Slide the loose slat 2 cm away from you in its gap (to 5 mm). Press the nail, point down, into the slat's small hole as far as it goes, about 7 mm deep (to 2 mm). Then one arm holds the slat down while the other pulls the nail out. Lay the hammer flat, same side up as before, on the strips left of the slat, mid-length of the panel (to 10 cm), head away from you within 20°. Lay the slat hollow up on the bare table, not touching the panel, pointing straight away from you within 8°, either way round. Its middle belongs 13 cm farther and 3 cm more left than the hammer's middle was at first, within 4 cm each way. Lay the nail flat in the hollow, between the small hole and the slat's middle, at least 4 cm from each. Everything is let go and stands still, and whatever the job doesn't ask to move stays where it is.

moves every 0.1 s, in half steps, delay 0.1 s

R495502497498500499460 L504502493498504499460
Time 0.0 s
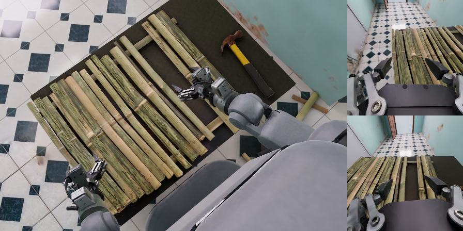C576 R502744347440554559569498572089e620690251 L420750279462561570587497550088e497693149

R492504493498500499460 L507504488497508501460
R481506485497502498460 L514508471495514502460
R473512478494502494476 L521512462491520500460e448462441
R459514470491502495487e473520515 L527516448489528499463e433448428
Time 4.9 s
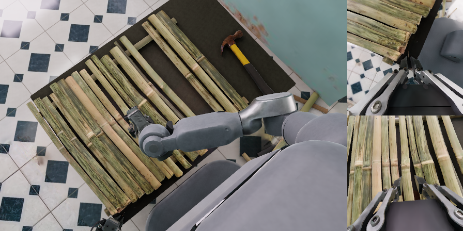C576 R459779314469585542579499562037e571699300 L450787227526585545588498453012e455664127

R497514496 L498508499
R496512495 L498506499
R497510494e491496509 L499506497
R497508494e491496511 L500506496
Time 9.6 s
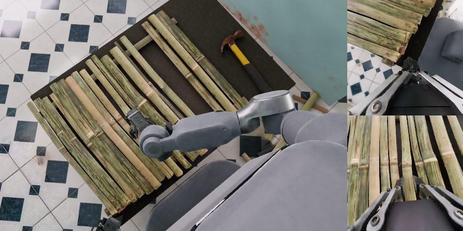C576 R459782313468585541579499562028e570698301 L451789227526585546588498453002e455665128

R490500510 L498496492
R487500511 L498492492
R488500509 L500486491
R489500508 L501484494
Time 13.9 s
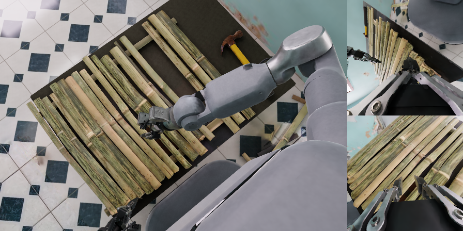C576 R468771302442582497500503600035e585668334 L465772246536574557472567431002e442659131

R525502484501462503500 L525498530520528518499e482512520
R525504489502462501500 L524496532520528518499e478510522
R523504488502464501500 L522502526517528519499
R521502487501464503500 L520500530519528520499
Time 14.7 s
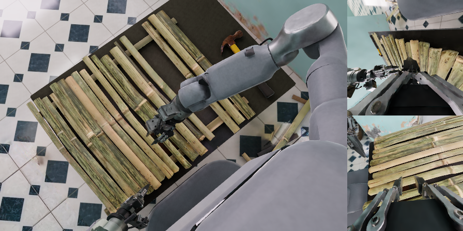C576 R476771294449579466446502584035e582657341 L474770258541568561431567471002e439665137

R519502483501462503500 L523500529519526520499
R519502483501464503500 L522498531520526518499
R515512485502470501500 L523498533522524519499
R511520488500476500500 L521500532521524521499
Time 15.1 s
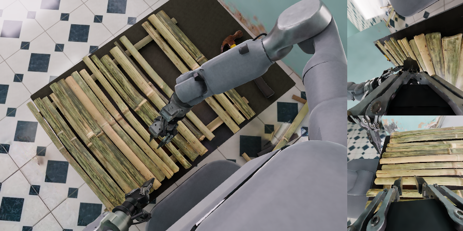C576 R480771290458578453426500567035e578654343 L479769265543565563419558495002e438669141

R507526492500486500500 L525498530522526519499
R505530498500492500500 L521498532523526520499
R506526497 L520500530522524522499
R506522497 L521500528522522519499
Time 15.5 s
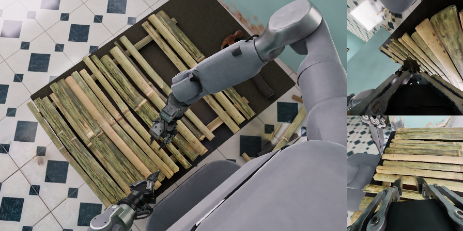C576 R481775290462578450420499560035e574656342 L483768271545561565412544519002e437672145

R505512496 L514500517513514510499
R503506495 L508504514512514511499
R503504495 L509504517518518517499
R503502495 L511502513514514512499e481502522
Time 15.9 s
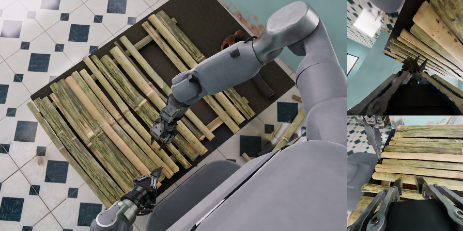C576 R481777290462578450420500560035e573657342 L487768275547559566412532535002e436675148

R505502496 L509504509512512511499e477498521
R505502496 L506504510515516515499
R503502495 L507506508515516515499
R502502497 L508504511518518517499
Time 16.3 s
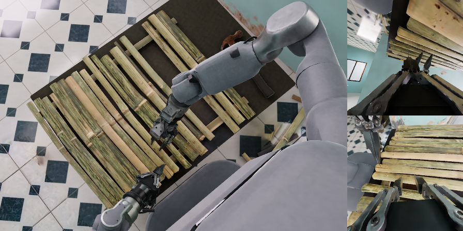C576 R481777290462578449420500560035e573657342 L489768277549557567413521546002e434675151

L509506509522522519499e469496531
L507504508516516516499e464490532
L499508502509512512499
L502502501506506506499
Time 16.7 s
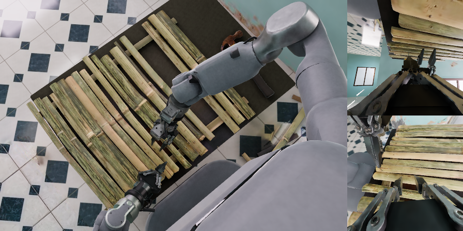C576 R481778289463578449420500559035e573657342 L491768279550554568418504558002e430674156

hold
Le492496507
Le492498507
hold
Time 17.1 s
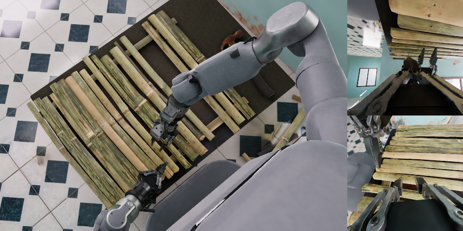C576 R481778289463578449420500559035e573657342 L491768279551553567420501560002e428674157

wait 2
R500502500
R498506499
R501510498
R501510498502502501500
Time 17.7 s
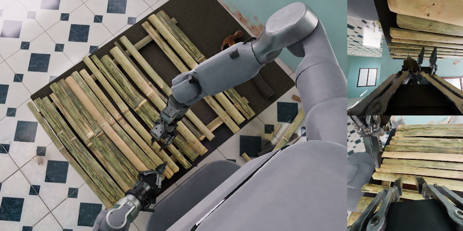C576 R481778289463578449419500559035e572657342 L491768279551553568420500560002e428674157

R503510502
R506508501
R505504503
R506504506
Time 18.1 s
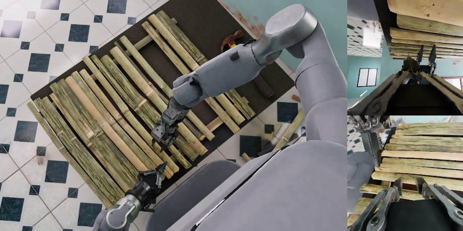C576 R482780288462578450420500560035e573658341 L491768279551553568420500560002e428674157

R505504507
R505504507
R503504506
R503504506
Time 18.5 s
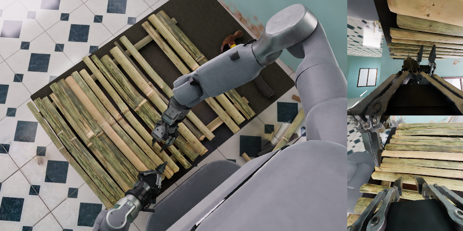C576 R482780288462577449420499560035e573658341 L491768279551553568420500560002e428674157

R503504506
R503504506
R504504505
R504504505
R504504505
R503504504
R503504504
R503504504
R503504504
R503504504
R503504504
R503504504
R503504504
R504504505
R507506504
R507506504
R505506503
R505506503
R507506504
R507506504
R505506503
R505506503
R507506504
R507506504
R505506503
R505506503
R507506504
R507506504
R505506503 L502504501
R505506503 L502506501
R507506504 L505510503e484498521
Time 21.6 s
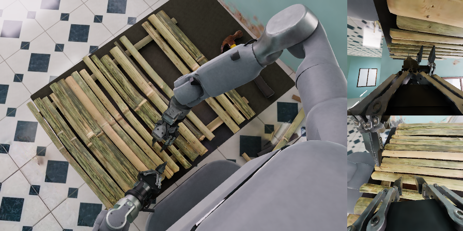C576 R482780289461577449420499560035e573658341 L491768279551553568420500560002e428674157

R507506504 L507512504e480496528
R505506503 L504510500
R505506503 L504508500
R507506504 L503506502
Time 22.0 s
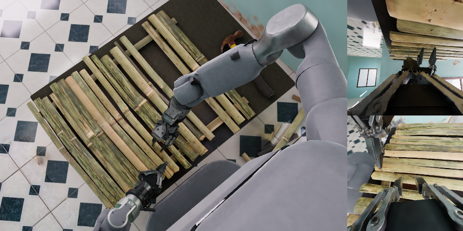C576 R482780289461577449420499560035e573658341 L491771279551554568420500560002e425673161

R507506504 L503504502e485496519
R505506503 Le484494516
R505506503
R507506504
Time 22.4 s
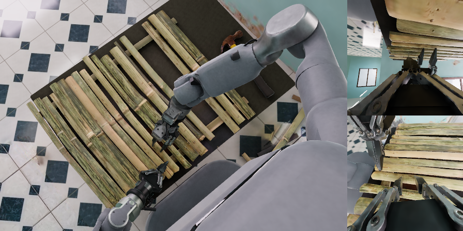C576 R482780289461577449420499560035e573658341 L492771279551553568420500560002e424673163

R507506504
R505506503
R505506503
R507506504
R507506504
R505506503
R505506503
R507506504
R507506504
R505506503 L499500502
R505506503 L499502502
R507506504 L499504502
R507506504 L501506503e483494522
R505506503 L501504503e478490527
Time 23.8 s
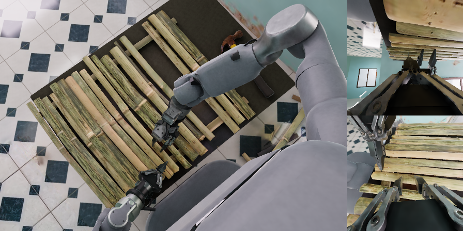C576 R482780289461577449420499560035e573658341 L491772280551553568420500560002e423673164

R505506503 L499504502
R507506504
R507506504
R505506503
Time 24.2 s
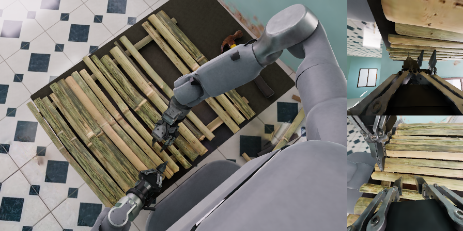C576 R482780289461577449420499560035e573658341 L491772280551553568420500560002e421672167

R505506503
R507506504
R507506504
R505506503
R505506503
R507506504
R507506504
R505506503
R505506503
R507506504
R507506504 L502502501
R505506503 L502504501
R505506503 L501506498
R507506504 L499508497e488494518
R507506504 L501510498e485494523
R505506503 L501508498
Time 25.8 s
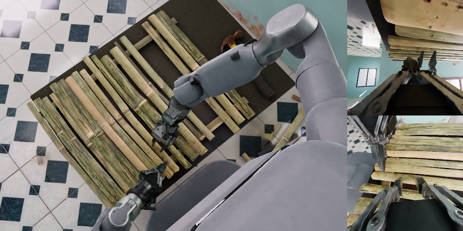C576 R482780289461577449420499560035e573658341 L491774280551553568420500560002e420672168

R505506503 L501506498
R507506504
R507506504
R505506503
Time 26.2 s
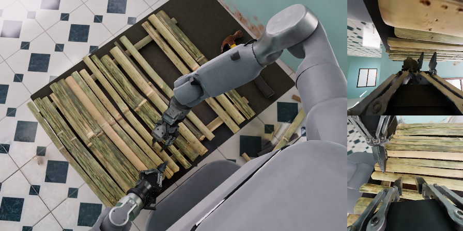C576 R482780289461577449420499560035e573658341 L491774280551553568420500560002e419672170

R505506503
R507506504
R507506504
R505506503
R505506503
R507506504
R507506504
R505506503
R505506503
R507506504 L500502500
R507506504 L500506500
R505506503 L500508500
R505506503 L500508500e489496519
R507506504 L500508500e487494523
R507506504 L501510498
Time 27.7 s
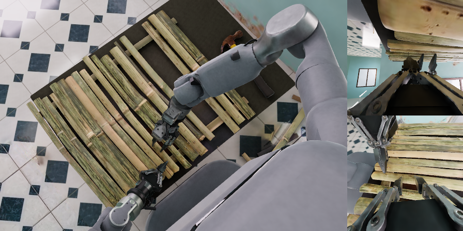C576 R482780289461577449420499560035e573658341 L491776280551553568420500560002e419672172

R505506503 L499510497
R505506503 L499510497
R505506503 L497512496
R505506503 L497512496e491496520
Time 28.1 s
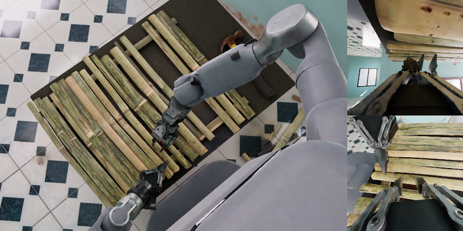C576 R482780289461577449420499560035e573658341 L492776280551552568420500560002e418672174

R505506503 L496512495e487494523
R505506503 L497508494
R505506503 L497508496
R505506503 L497508496
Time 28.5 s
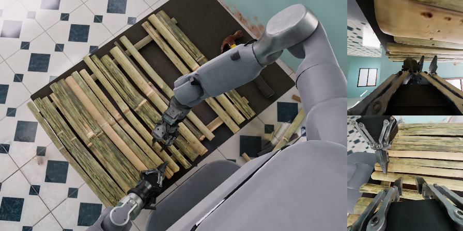C576 R482780289461577449420499560035e573658341 L492777280551552568420500560002e417671176

R505506503 L496508495
R505506503 L496508495
R505506503 L496508495
R505506503 L496506495
R505506503 L496506495
R505506503 L497506496
R505506503 L497506496
R505504503 L497506496
R505504503 L497506496
R505506503 L497506496
R505506503 L497506496
R505506503 L497504496
R505506503 L497504496
R505504503 L499500497
R505506503 L499496497
R505506503 L500494500e488488514
R505506503 L500490500e485486515
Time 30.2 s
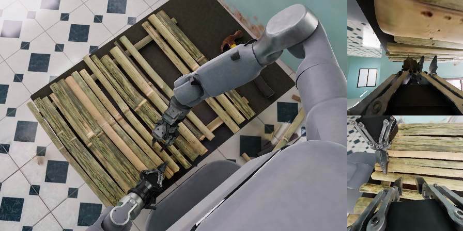C576 R482780289461577449420499560035e573658341 L492777280551553568420500560002e416671177

R505506503 L502488501
R505506503 L502484501
R505506503 L503482502
R506506506 L503480504
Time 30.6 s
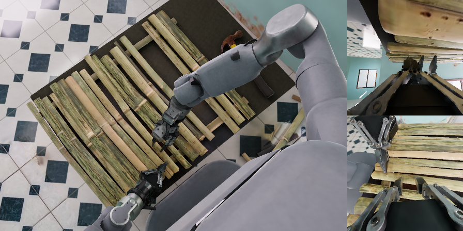C576 R482780289461577449420499560035e573658341 L491777280550554567420500560002e415669178

R506506506 L503474504e487484507
R506506506 L503470504e484480507
R506506506 L503474504
R506506506 L503480504
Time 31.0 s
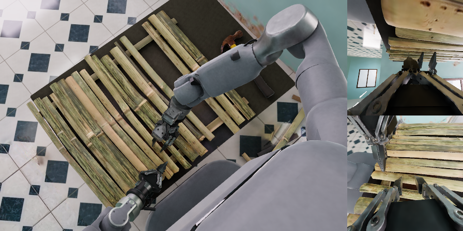C576 R482780289461577449420499560035e573658341 L491774279551554567420500560002e413667179

R502502505 L503476506
R497498505 L502468508
R495492504 L504464509
R494484503 L506466510
